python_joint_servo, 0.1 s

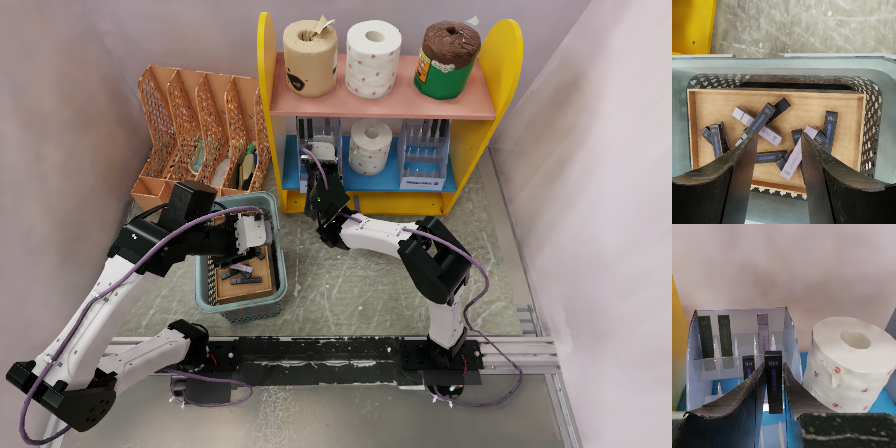R joints 49 111 71 59 54 -21, 438 -19 283, 97 -12 21, -14 -99 8, 13. L joints -29 55 67 -63 24 48, 179 155 243, 31 -63 -71, -95 -18 -25, 35. Camera -178 -8 951, 51 -3 -86, -1 -100 3
right.servo_j([0.859, 1.930, 1.245, 1.031, 0.948, -0.369])
right.gripper.move(0.013)
left.servo_j([-0.512, 0.958, 1.172, -1.102, 0.420, 0.834])
left.gripper.move(0.035)

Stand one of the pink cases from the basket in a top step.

right.servo_j([0.835, 1.974, 1.295, 1.023, 0.963, -0.398])
right.gripper.move(0.000)
left.servo_j([-0.570, 1.013, 1.265, -1.271, 0.293, 0.993])
